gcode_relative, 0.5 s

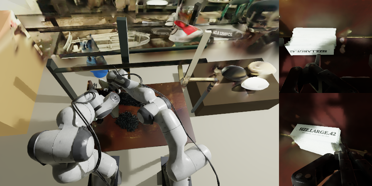R 494 363 70, -53 67 -52, 85 47 -26, 2. L 339 326 129, 0 49 -87, -100 -7 -4, 87. Camera -111 11 1247, 51 0 -86, 1 -100 1

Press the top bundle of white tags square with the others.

T1 G91 G1 X-6.0 Y1.6 Z-0.6 A0.0 B-0.2 C-0.1 S1.6
T2 G91 G1 X15.1 Y-5.6 Z3.8 A-2.0 B-0.2 C0.8 S87.6
